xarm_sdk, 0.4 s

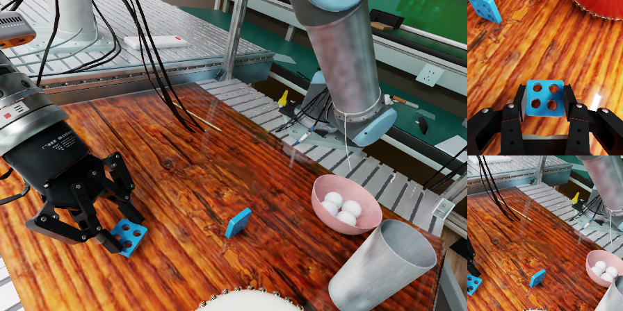R 655 32 34, -32 62 -72, 89 45 -1, 45. Camera 753 242 364, -66 -45 -60, -67 71 21
arm.set_servo_cartesian([655.5, 32.1, 34.5, -179.5, -44.1, 116.3])
arm.set_gripper_position(429)

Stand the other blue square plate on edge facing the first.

arm.set_servo_cartesian([601.8, 6.9, 64.3, -174.6, -15.7, 107.1])
arm.set_gripper_position(322)
